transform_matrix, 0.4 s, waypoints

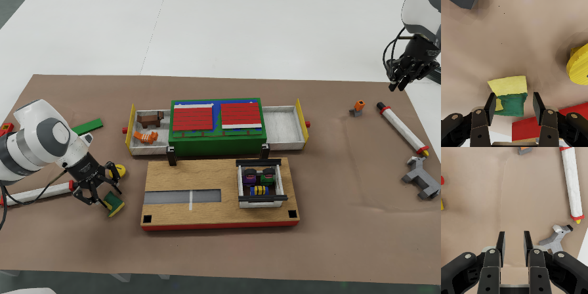R 625 -495 264, 0 0 -100, 8 -100 0, 25. L 356 339 21, -29 -40 -87, 81 -59 0, 54. Camera -2 -10 827, 57 2 -82, 4 -100 0
right matrix: 0.997 0.081 0.001 0.625 0.081 -0.997 -0.001 -0.495 0.001 0.001 -1.000 0.264; gripper: 0.025
left matrix: 0.512 0.807 -0.294 0.356 0.700 -0.591 -0.402 0.339 -0.499 0.000 -0.867 0.021; gripper: 0.054

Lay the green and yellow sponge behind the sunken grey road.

right matrix: 0.997 0.080 0.000 0.625 0.080 -0.997 -0.001 -0.495 0.000 0.001 -1.000 0.264
left matrix: 0.512 0.807 -0.294 0.356 0.700 -0.591 -0.402 0.339 -0.498 0.000 -0.867 0.022; gripper: 0.013
